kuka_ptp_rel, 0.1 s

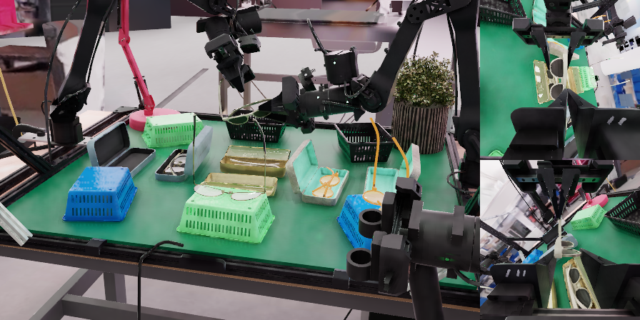R joints -10 102 33 57 -9 37, 53 -12 126, 2 98 -22, 78 -15 -61, 37. L joints 30 111 88 -58 49 24, 81 56 171, -61 -48 -63, -76 15 63, 0. Camera -1178 -266 485, 91 23 -35, 25 -97 0

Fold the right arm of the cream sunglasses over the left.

R: GRIP(0.0)
L: PTP_REL {A1 1.14, A2 -2.16, A3 -2.21, A4 -1.44, A5 0.12, A6 1.76}
